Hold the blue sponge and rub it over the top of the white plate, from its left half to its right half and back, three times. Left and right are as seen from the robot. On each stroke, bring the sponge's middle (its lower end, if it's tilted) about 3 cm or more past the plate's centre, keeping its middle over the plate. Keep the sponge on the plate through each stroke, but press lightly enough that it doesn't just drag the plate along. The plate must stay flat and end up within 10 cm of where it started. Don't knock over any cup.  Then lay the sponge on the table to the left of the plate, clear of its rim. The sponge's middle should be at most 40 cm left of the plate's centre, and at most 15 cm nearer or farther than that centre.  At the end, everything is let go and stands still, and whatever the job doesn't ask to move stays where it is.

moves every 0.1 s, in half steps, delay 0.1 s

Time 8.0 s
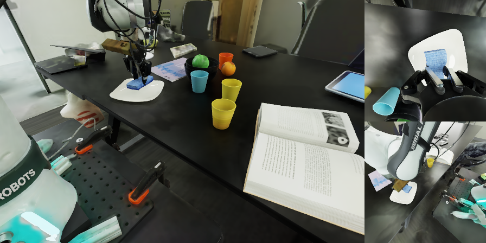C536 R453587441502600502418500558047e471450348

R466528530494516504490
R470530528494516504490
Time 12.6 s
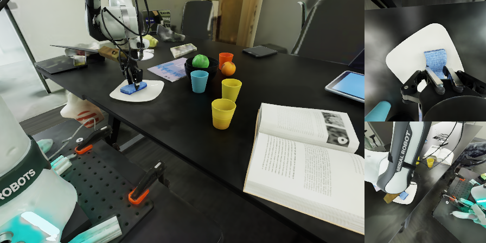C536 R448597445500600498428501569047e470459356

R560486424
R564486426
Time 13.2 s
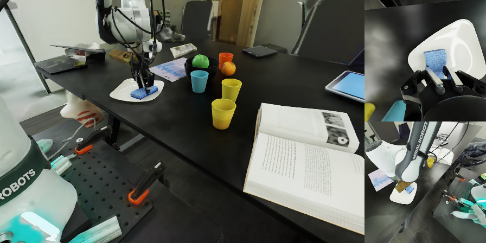C536 R459597437500600499428501570047e474455350

R452506544502494502490
R438510562
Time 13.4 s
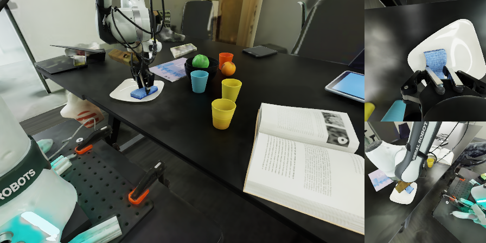C536 R457597439501600499428501569047e473456352

R426508566
R422506564
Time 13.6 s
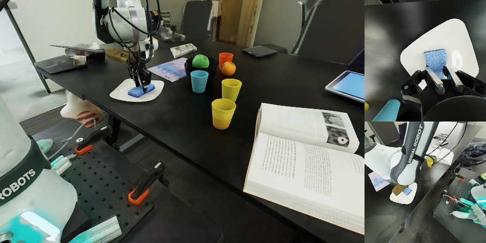C536 R452597444501600500426501568047e471458354

R428502556
R442494532
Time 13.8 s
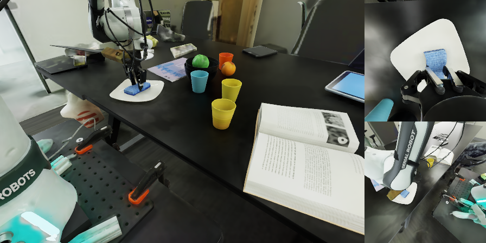C536 R447597448502600500426501567047e468460357

R454486512
R490488474
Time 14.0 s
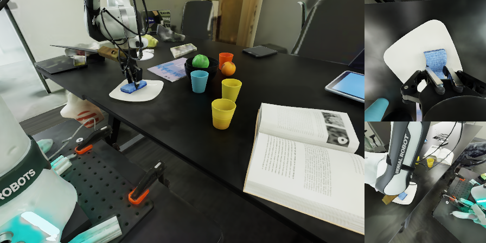C536 R443597451502600500426501567047e466461359

R520490446
R532492436
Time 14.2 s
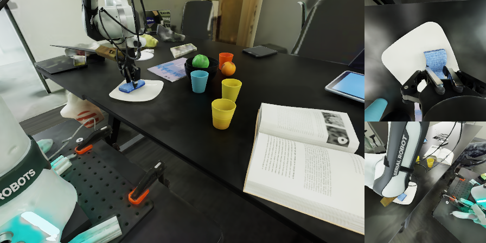C536 R443597450502600500426502567047e467461358

R550488422
R560486414
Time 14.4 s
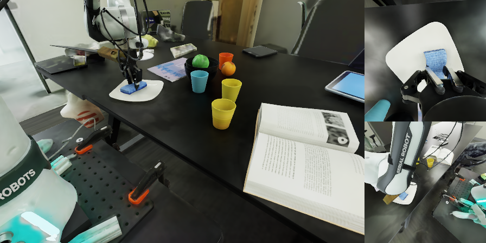C536 R446597447501600499427502569047e468460357

R568486408
R550486424
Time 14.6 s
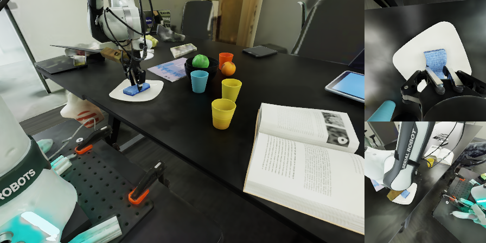C536 R452597442501600499428502569047e471458354

R544488438502496502490
R540490452502494502490
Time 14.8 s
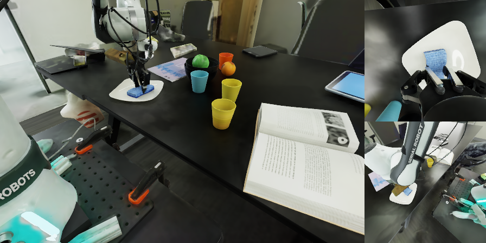C536 R456597439500600499429501570047e473456352

R514498484502494502490
R494504512504494502490
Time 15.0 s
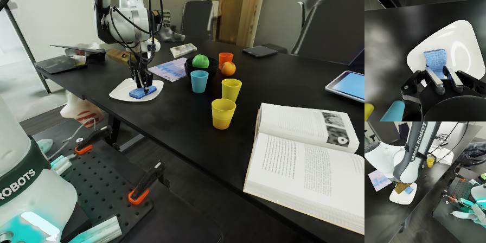C536 R458597437500600498428502570047e474456351

R464506536504494502490
R442508556504494502490
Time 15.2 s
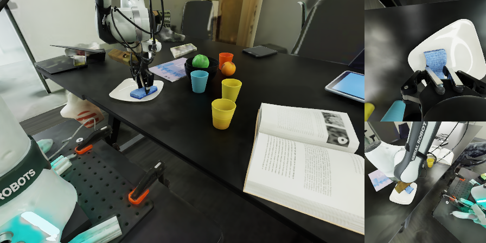C536 R457597439500600499428501569047e473456352

R428510568
R442510552
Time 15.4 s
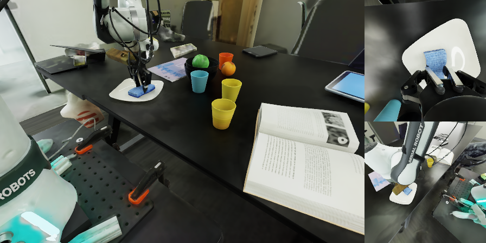C536 R452597443500600500427500568047e471458354

R440504548
R438498544
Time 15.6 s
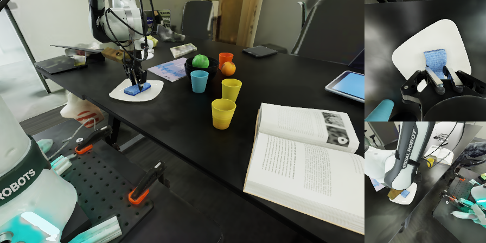C536 R448597447501600500426501567047e469460357

R450498532
R466492506
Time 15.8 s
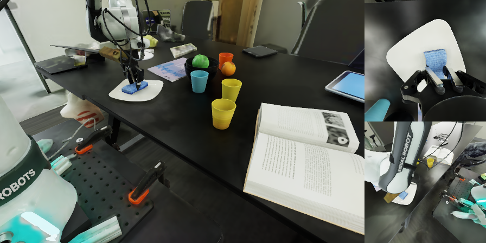C536 R444597450502600501426501567047e467461358

R484488480
R516488452
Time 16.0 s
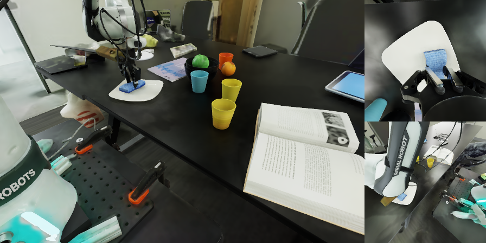C536 R442597451502600501426501567047e466461359

R538490430
R552488414
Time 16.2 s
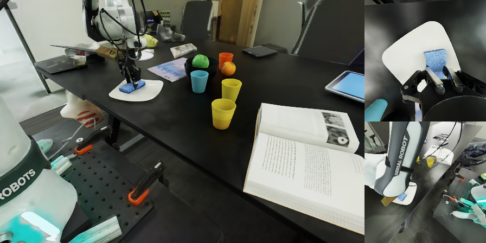C536 R444597449502600500427501568047e467461358

R564486408
R572486404
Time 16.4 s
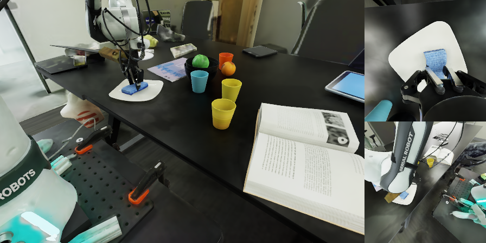C536 R449597445501600500428501569047e470459356

R566484412
R552490436
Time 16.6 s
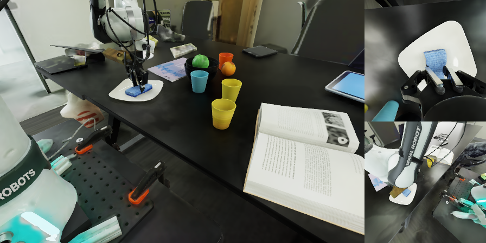C536 R455597440500600499428501570047e472457353

R536496458
R498502496502494502490
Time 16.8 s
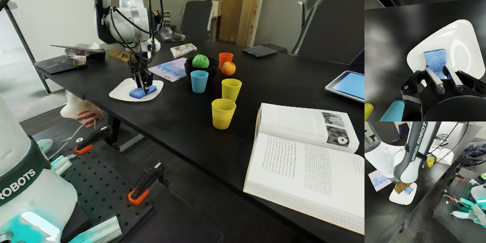C536 R459597437500600499428501570047e474456351

R468506528502494502490
R458508538502494502490
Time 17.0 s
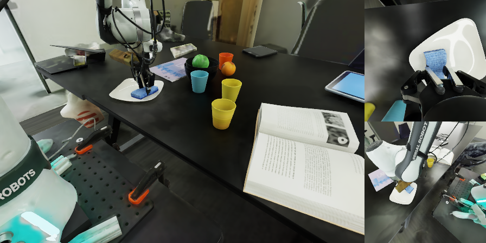C536 R458597438500600499428501569047e474456351

R442508554
R432508558
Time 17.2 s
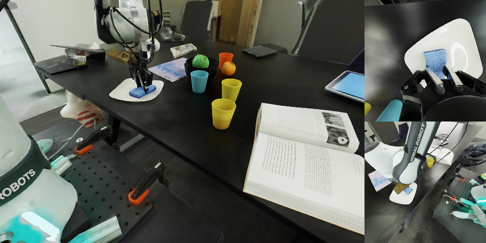C536 R455597442501600500427500568047e472457353

R430506560
R444506546
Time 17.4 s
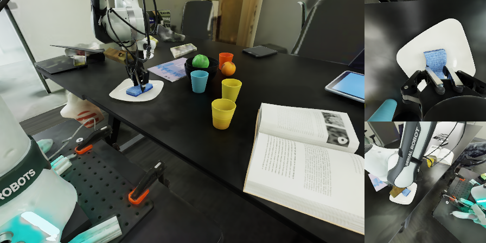C536 R450597446501600500426501567047e470459356

R448498532
R452494520
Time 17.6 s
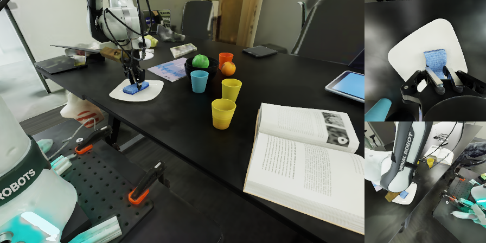C536 R446597449502600500426501567047e468461358

R462492510
R474478502
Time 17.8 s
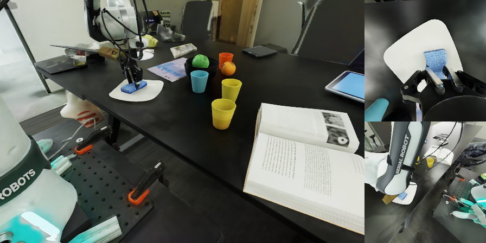C536 R443597451502600501426501567047e466461359

R486464496498502506490
R488454498
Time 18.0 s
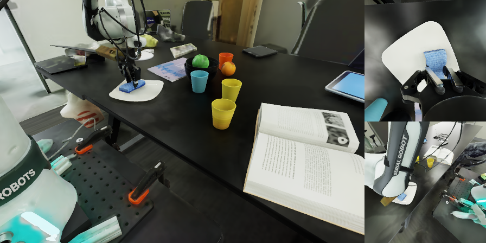C536 R442596451502600500426501567047e466461359

R486446500
R488452496
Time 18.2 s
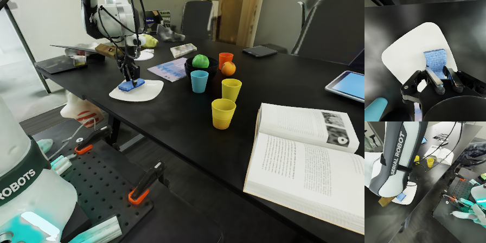C536 R441594452501600501427501568047e466460359

R492464492
R496476488
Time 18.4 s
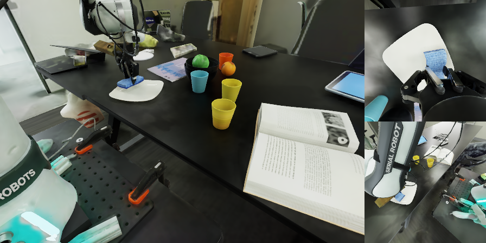C536 R441591453501600501427501568047e465460358

R498482486
R498484486
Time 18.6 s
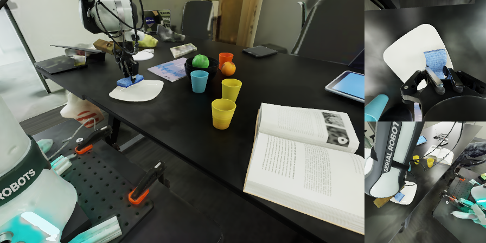C536 R441591453502600501427501568047e465459358

R498484486
R498486486
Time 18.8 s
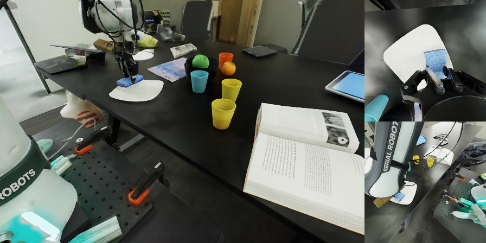C536 R440591453501600500427500569047e465459358

R500488486
R498492488
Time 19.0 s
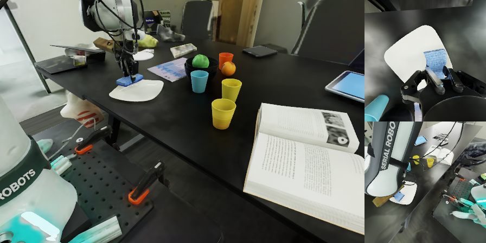C536 R441589453500600500427500568047e466459357

R498496490
R498500494
